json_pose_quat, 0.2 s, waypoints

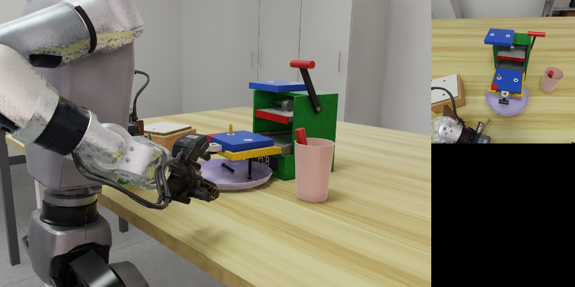R 121 -174 66, 84 24 -50, -27 96 0, 21. L 121 84 34, -13 -57 -81, 97 -23 1, 19. Camera -265 -676 291, 61 76 -22, 78 -62 0
{"right": {"position": [0.121, -0.174, 0.066], "rotation": [0.497, -0.119, 0.857, 0.068], "gripper": 0.021}, "left": {"position": [0.121, 0.084, 0.034], "rotation": [0.192, 0.748, 0.590, -0.237], "gripper": 0.019}}

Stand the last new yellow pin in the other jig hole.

{"right": {"rotation": [0.496, -0.120, 0.857, 0.068], "gripper": 0.020}, "left": {"position": [0.113, 0.082, 0.024], "rotation": [0.189, 0.749, 0.588, -0.239], "gripper": 0.020}}
